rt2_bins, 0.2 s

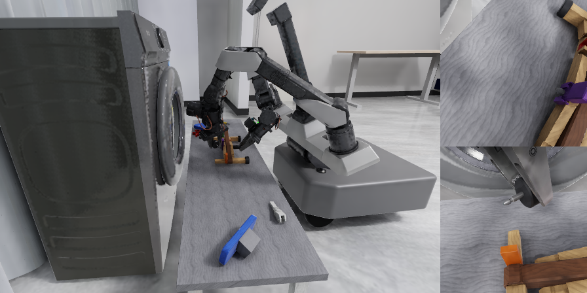R 237 87 379, 69 -9 -72, -13 -99 -1, 32. L 348 59 388, -8 -43 -90, -88 -39 27, 33. Camera 451 1023 770, -12 -92 -37, -99 13 -1

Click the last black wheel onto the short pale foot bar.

0 124 128 116 104 126 136 162 138 131 114 146 129 178 255
